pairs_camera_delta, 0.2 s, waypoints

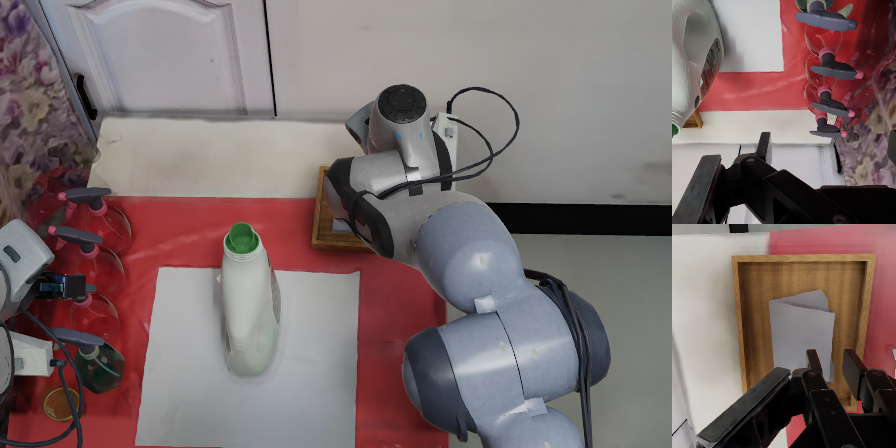R 96 -60 1497, 1 32 95, -7 95 -32, 25. L -399 81 1143, 4 3 100, -100 -2 4, 87. Camera 1420, 0 -51 -86

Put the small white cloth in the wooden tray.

R: position x=+1 y=-6 z=+5 rotation rx=+0.1 ry=+0.3 rz=+0.4 grip=-1
